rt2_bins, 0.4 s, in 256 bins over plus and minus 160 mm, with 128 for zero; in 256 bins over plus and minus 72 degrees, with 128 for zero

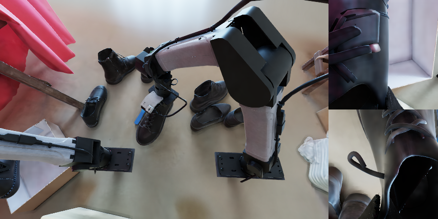R 233 44 167, -2 -2 -100, 63 77 -3, 7. L -50 566 201, 14 -17 -98, 59 -77 22, 6. Camera -73 9 705, 46 6 -89, 5 -100 -4

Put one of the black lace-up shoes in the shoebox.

0 124 124 107 128 130 127 255 128 128 128 128 128 128 255
